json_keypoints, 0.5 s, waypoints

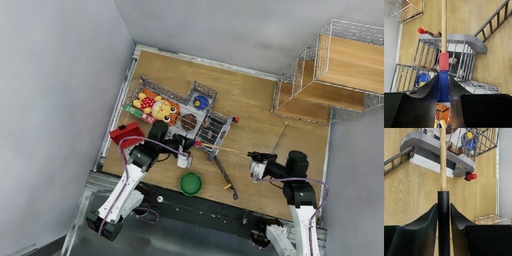R 291 -148 224, 30 77 -57, 88 2 48, 18. L 283 116 233, 25 -87 -44, -88 -1 -48, 14. Camera 172 93 1117, 19 4 -98, 23 -97 0
{"right": {"points": [255.6, -240.2, 292.2, 274.4, -148.1, 215.1, 307.8, -147.5, 233.4]}, "left": {"points": [253.1, 220.3, 285.5, 267.8, 116.3, 225.1, 297.4, 116.6, 241.2]}}

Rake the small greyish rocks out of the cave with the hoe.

{"right": {"points": [254.5, -238.0, 292.7, 279.4, -143.6, 222.2, 296.8, -143.0, 231.9]}, "left": {"points": [253.1, 213.2, 285.6, 271.7, 108.6, 228.9, 289.4, 108.6, 238.2]}}
